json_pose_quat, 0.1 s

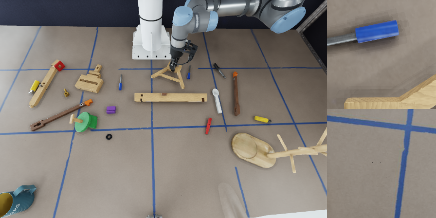R 459 -785 193, -7 1 -100, 11 -99 -2, 35. L 237 135 52, 0 0 -100, 91 -42 0, 38. Camera 807 5 703, -41 7 -91, 6 100 5
{"right": {"position": [0.459, -0.785, 0.193], "rotation": [0.007, -0.998, -0.054, 0.036], "gripper": 0.035}, "left": {"position": [0.237, 0.135, 0.052], "rotation": [0.001, 0.842, 0.539, 0.001], "gripper": 0.038}}

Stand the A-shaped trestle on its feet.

{"right": {"gripper": 0.036}, "left": {"position": [0.238, 0.134, 0.057], "rotation": [0.002, 0.842, 0.539, 0.000], "gripper": 0.000}}
